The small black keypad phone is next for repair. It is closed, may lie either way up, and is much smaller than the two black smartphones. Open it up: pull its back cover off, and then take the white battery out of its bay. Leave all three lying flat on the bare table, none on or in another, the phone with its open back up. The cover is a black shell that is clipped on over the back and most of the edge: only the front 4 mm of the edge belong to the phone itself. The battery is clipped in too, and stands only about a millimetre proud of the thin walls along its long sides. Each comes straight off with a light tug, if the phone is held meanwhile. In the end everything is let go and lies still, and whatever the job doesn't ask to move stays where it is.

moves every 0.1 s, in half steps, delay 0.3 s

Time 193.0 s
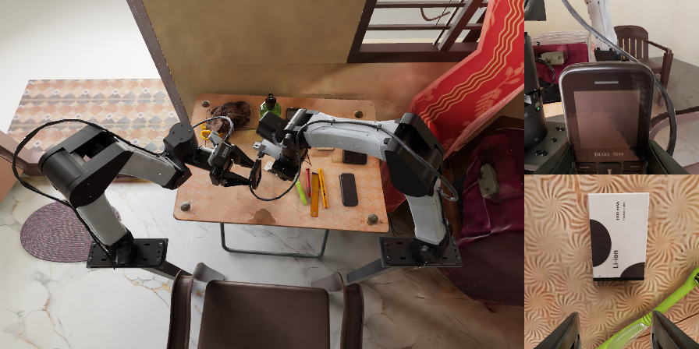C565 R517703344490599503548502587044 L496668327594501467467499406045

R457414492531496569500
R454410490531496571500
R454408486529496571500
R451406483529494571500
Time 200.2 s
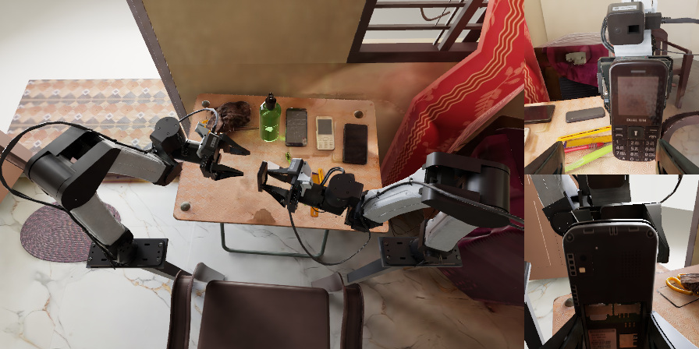C565 R501669324406503534534505594040 L488666335598500479479501402058

R520532497486502466490 L449490564494478501500
R515556503482502459490 L452490565494478501500
R509566504481502455490 L456486564496478501500
R503562505479502454490 L457478568498478500500
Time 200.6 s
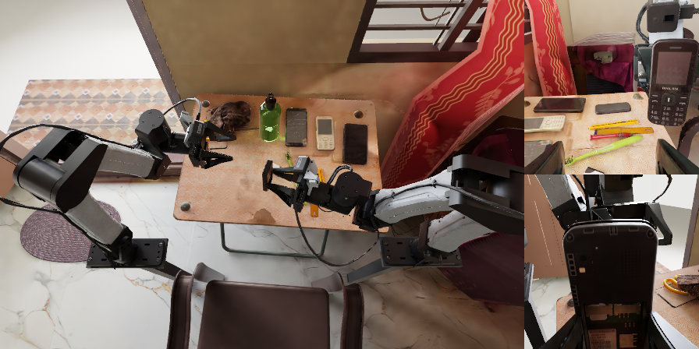C565 R504665323406505534534505594040 L480664345600500492492501400058

R504556509479504454490 L456476572498478500500
R506546509483504463490 L468482557498482500500
R509552510482504459490 L484490535498490500500
R511556510479504454490 L497496513
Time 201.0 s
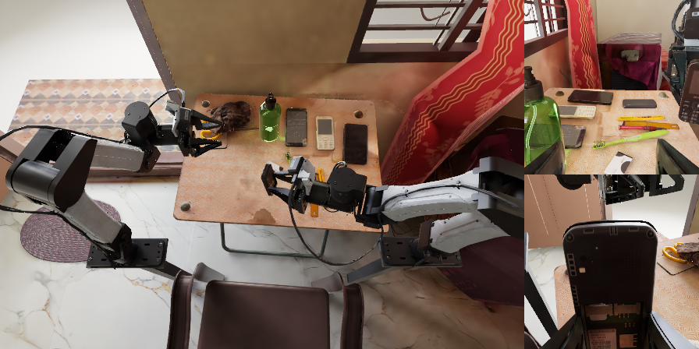C565 R505671323409525533535505594040 L472663355600501505505499400058

R507552513478506450490 L502494508
R507556511475506448490 L503494505
R512570507474504444490 L503492505
R518586508471504439490 L504492507
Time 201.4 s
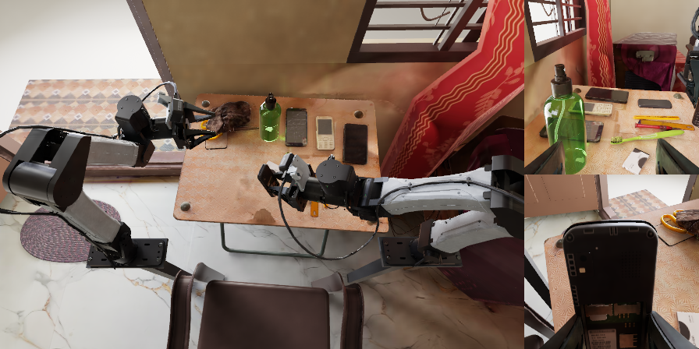C565 R505675325416544532538505592040 L468662360599501511511498401058

R520588506471504437490 L503492505
R519580504471504439490 L503494503
R519574502471504439490
R523574501473504439490
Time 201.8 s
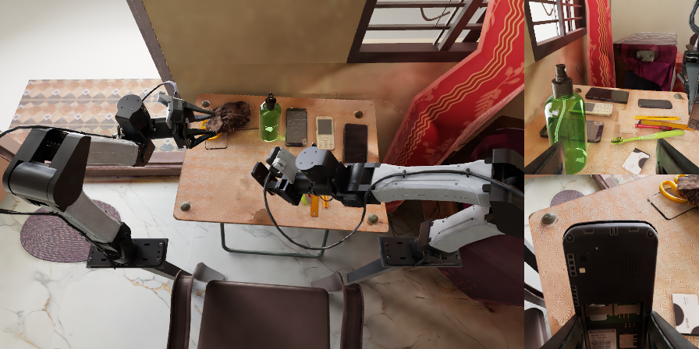C565 R504679327428563529541505591040 L468661361599501511511498401058

R527574500473506439490
R531574499471506437490
R533572498471506437490
R534570498471506437490
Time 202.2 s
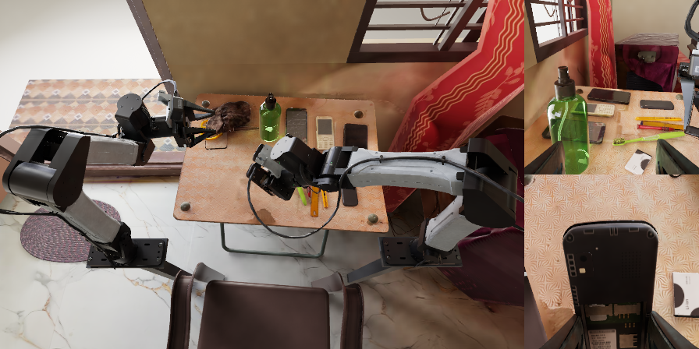C565 R502684329446581522543504590040 L468661361599501512512498401058

R540570495471506437490
R543568490470506435490
R545572489470506435490
R546572487471504437490
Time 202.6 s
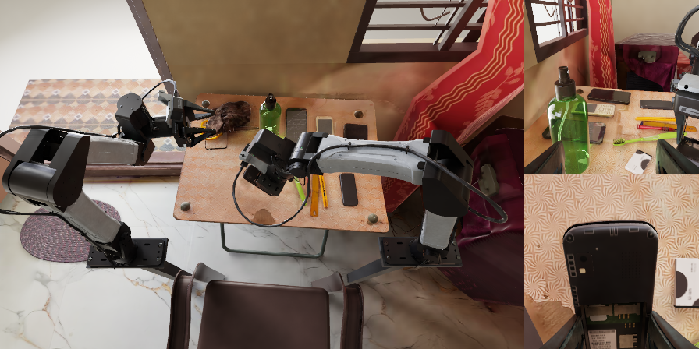C565 R500690331467593514546503589040 L468661361599501512512498401058

R552562484476504450490
R555556481482504461490
R551548482487502472490
R540548486489502478490
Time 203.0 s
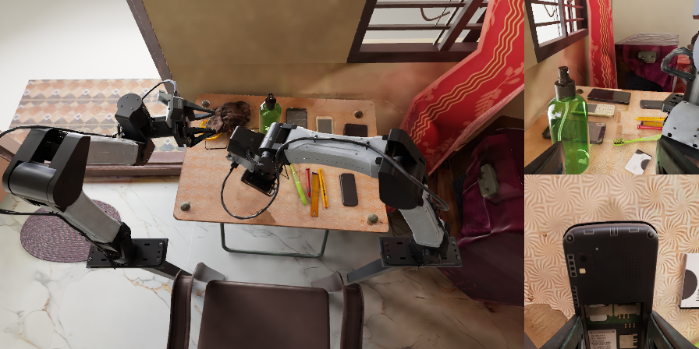C565 R498697333488599506548501588040 L468661361599501512512498401058

R534552488491502481490
R534552488491502481490
R532554488491502481490
R528552489492502483490
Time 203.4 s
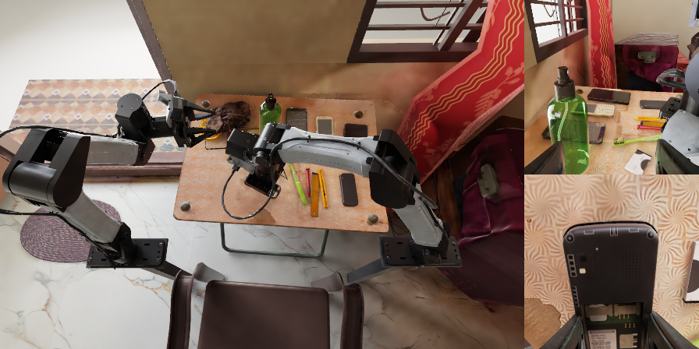C565 R501699332494600503548500588040 L469661361599501512512498401058

R528556489492502483490
R530558489491502481490
R530554489491502481490
R530546489492502483490
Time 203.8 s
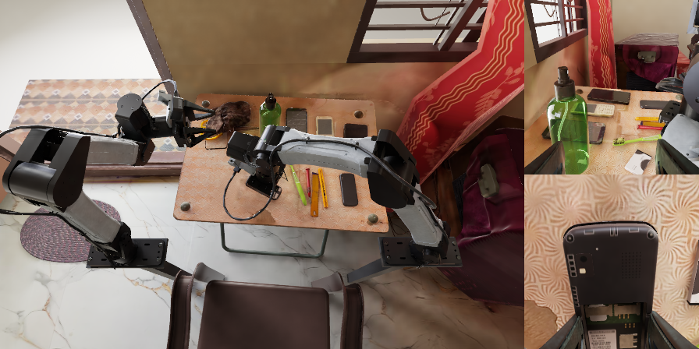C565 R501701332495600503548500588040 L469661361599501512512498401058

R530540489492502483490
R530538489492502483490
R530536489492502483490
R530536489492502483490
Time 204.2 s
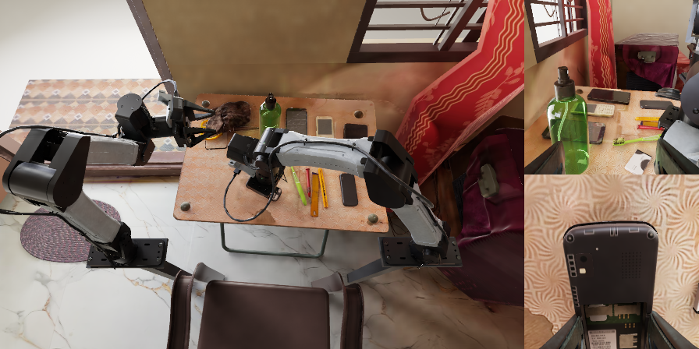C565 R502704332495600502548500588040 L469661361599501512512498401058

R527532492492502485490
R525524492493502487490
R515510494496502493490
R509502496
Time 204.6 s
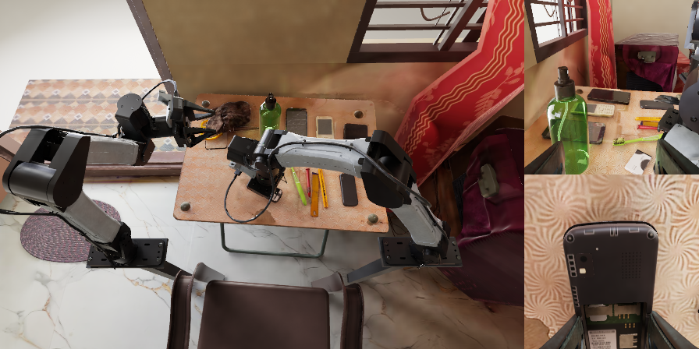C565 R503706331498600501549500587040 L469661361599501512512498401058

R505502497
R505502497
R505502497
R505502497
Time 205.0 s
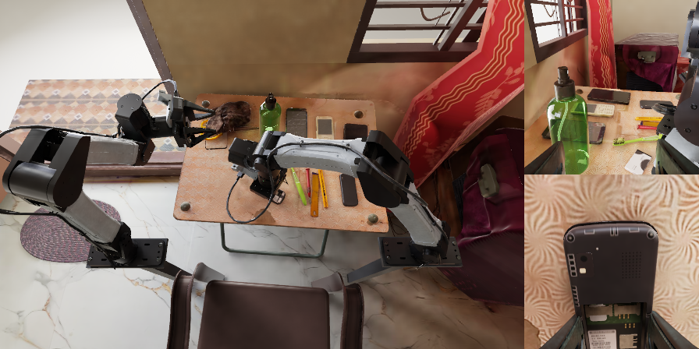C565 R504708331501600500549500587040 L469661361599501512512498401058

R505502497
R506502499
R505502497
R505502497
R506502499
R506502499
R503502497500500498515
R503502497500500498515
R502500500500500498511
R485492506501498506500
R480490509504498509500
R478490509504498509500
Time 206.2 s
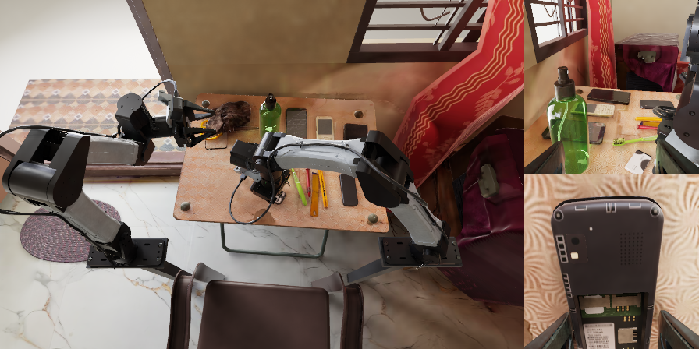C565 R507709330505600498550499587053 L469661361599501512512498401058

R481468509504498509500
R487444505504498507500
R507412496501498506500
R530384489
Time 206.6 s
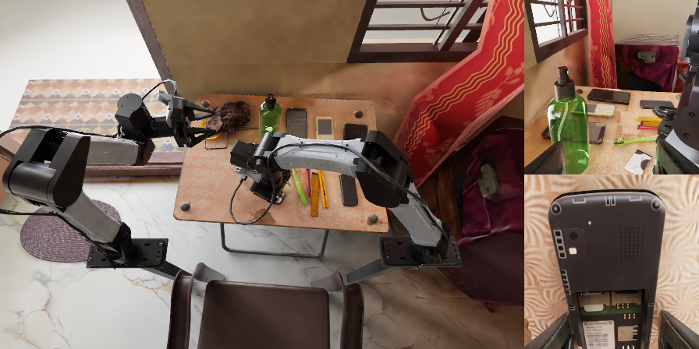C565 R507709330505600498550499587053 L469661361599501512512498401058

R551370480
R558360476
R545396481
R536442485
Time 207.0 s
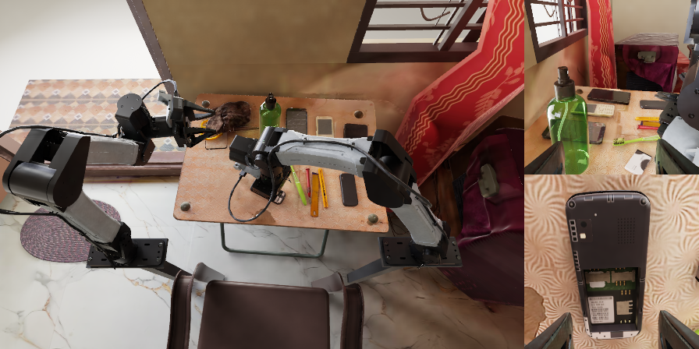C565 R508701329505600498550500587053 L469661361599501512512498401058

R524482490
R519496493
R511492495
R504488499
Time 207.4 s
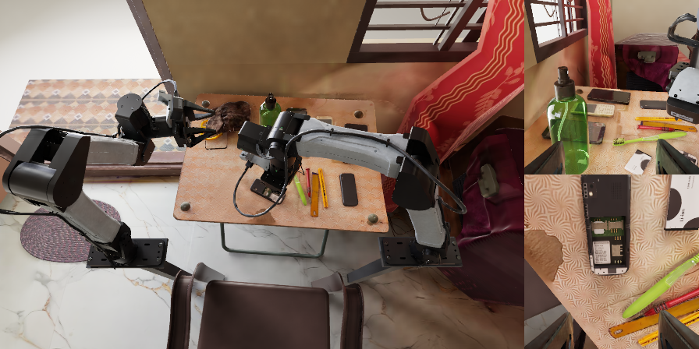C565 R512686328500600500550500587053 L469661361599501512512498401058

R500488502
R499486502
R499490502
R499496502
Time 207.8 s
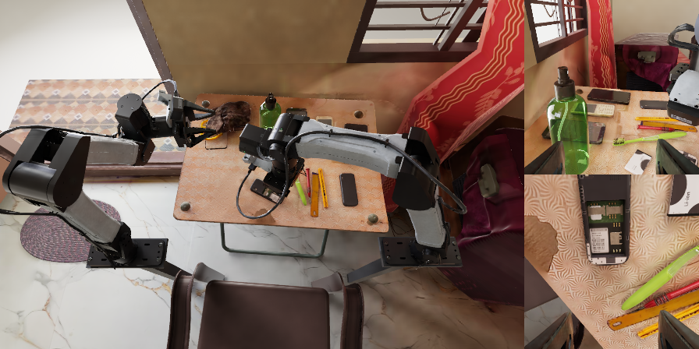C565 R514687326504600498550500587053 L469661361599501512512498401058

hold
hold
hold
hold
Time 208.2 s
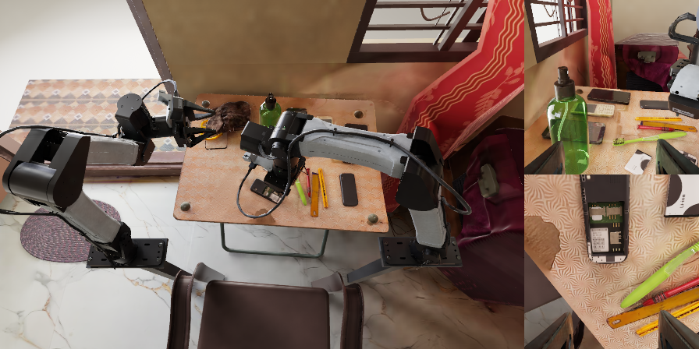C565 R514686327502600499549500587053 L469661361599501512512498401058

hold
hold
hold
hold
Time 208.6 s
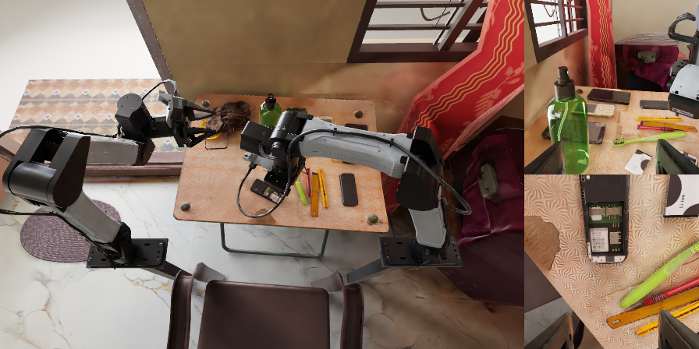C565 R514686327502600499549500587053 L469661361599501512512498401058

hold
hold
hold
hold
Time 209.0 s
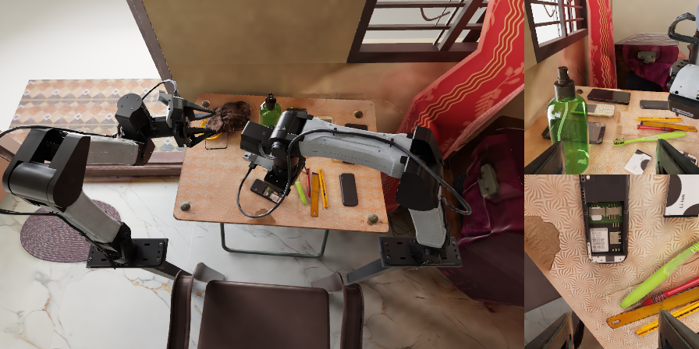C565 R514686327502600499549500587053 L469661361599501512512498401058

hold
hold
hold
hold
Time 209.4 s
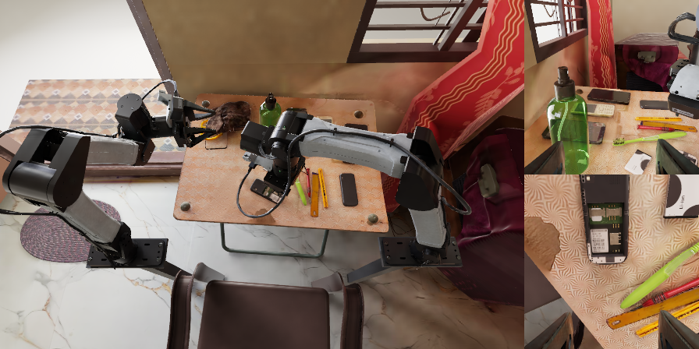C565 R514686327502600499549500587053 L469661361599501512512498401058

done
